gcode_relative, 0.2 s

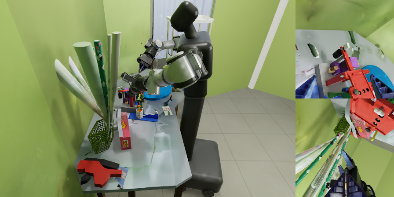R 352 -17 315, 26 86 -44, -87 1 -50, 4. L 378 171 298, 72 -54 -44, -22 -78 59, 82. Camera 58 1124 886, 17 -81 -57, -98 -20 0

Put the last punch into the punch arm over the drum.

T1 G91 G1 X-0.2 Y0.1 Z0.4 A0.0 B0.0 C0.0 S0.0
T2 G91 G1 X-4.5 Y-20.8 Z5.5 A4.0 B-3.8 C-7.6 S82.2
